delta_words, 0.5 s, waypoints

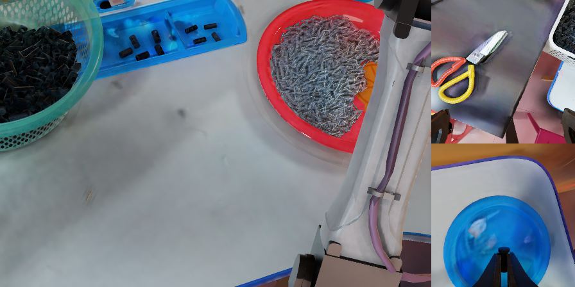R 303 742 783, 9 85 52, 97 -20 16, 5. L -329 453 60, -35 88 32, 66 -1 75, 90. Camera 765, 13 83 54, 99 -15 0

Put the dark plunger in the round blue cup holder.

R right 1 down 9 tipnear 1 ccw 1 close 5 L right 0
